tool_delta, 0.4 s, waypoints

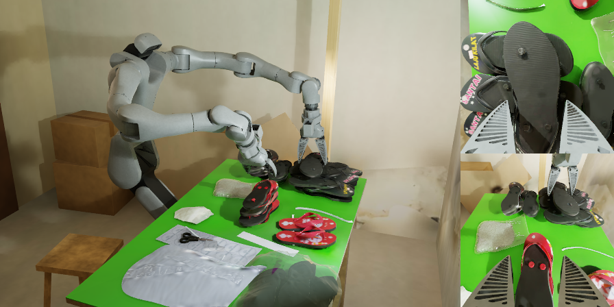R 119 674 1637, 28 74 61, 92 -3 -38, 95. L 365 741 1928, 7 100 -2, -93 8 35, 103. Camera 859, 0 34 94, 100 0 0

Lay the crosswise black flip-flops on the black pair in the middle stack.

R494500457499500500502 L501499500500500500501
